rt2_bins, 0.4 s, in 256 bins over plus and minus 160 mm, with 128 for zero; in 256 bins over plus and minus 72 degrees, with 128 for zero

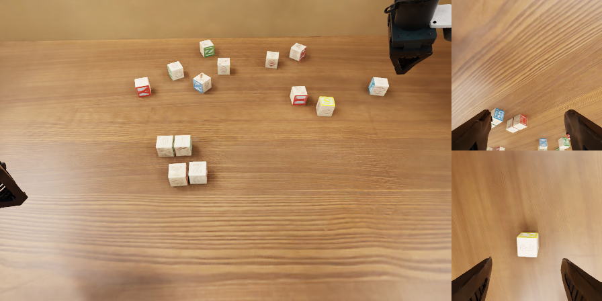R 508 -359 103, 12 -28 -95, -95 24 -19, 62. L 210 292 131, 18 -19 -97, 69 72 -1, 62. Camera 10 9 442, 62 -1 -79, -2 -100 -1

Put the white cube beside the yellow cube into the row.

0 129 128 113 129 128 129 83 133 122 114 128 129 123 81
